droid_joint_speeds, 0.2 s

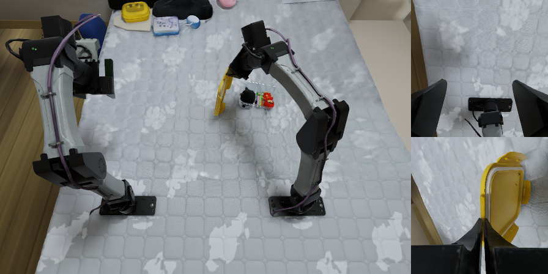R joints 26 112 112 -49 -1 58, 445 -60 236, 59 30 -75, -33 -75 -57, 2. L joints 12 88 112 -88 4 10, 279 363 313, 46 2 -89, 2 -100 -1, 87. Camera -169 36 889, 46 -1 -89, 0 -100 1

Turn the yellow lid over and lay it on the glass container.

[-0.26, 0.21, 0.11, 0.25, -0.38, -0.02, 1.00, 0.00, 0.00, 0.00, 0.00, 0.00, 0.00, 0.00]
